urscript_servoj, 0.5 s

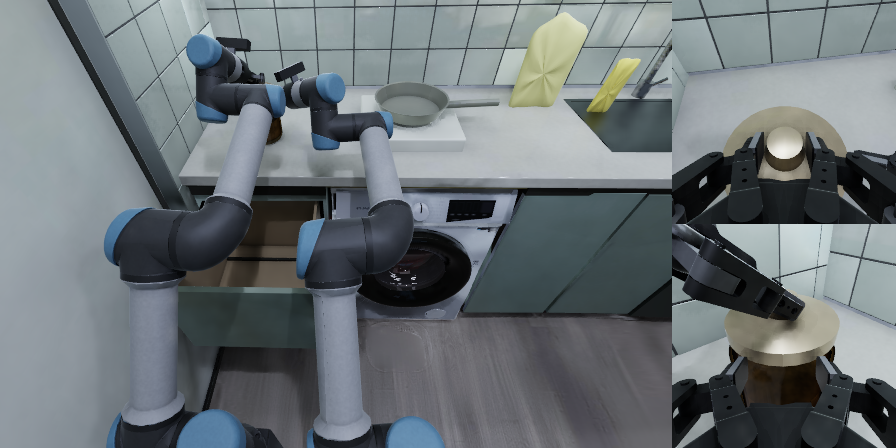R joints -174 -42 37 -143 -49 -22, 885 187 990, 57 72 -40, 78 -62 0, 60. L joints -184 -49 34 -127 -95 4, 921 244 1029, 78 -14 -62, -18 -98 -1, 37. Camera -126 -66 1496, 68 4 -73, 4 -100 -2
servoj([-3.0411, -0.7310, 0.6384, -2.4965, -0.8476, -0.3876]) # right
rq_move(75) # right
servoj([-3.2178, -0.8465, 0.5976, -2.2250, -1.6514, 0.0675]) # left
rq_move(143) # left

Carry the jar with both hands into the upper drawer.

servoj([-3.0368, -0.8372, 0.7615, -2.4979, -0.8208, -0.4099]) # right
rq_move(76) # right
servoj([-3.2256, -0.9761, 0.7360, -2.2253, -1.6199, 0.0392]) # left
rq_move(255) # left
